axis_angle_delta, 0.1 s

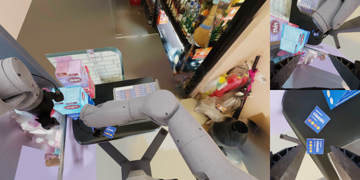R 314 169 64, 0 1 -100, 89 -46 0, 81. L 307 298 383, 5 8 -100, -92 -38 -8, 82. Camera 115 6 868, 48 -6 -88, -12 -99 0

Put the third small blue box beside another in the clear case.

right position: -0.2 -0.1 -2.5; rotation: -0.27 0.96 -0.02 0.4; gripper: 8.2
left gripper: 8.3
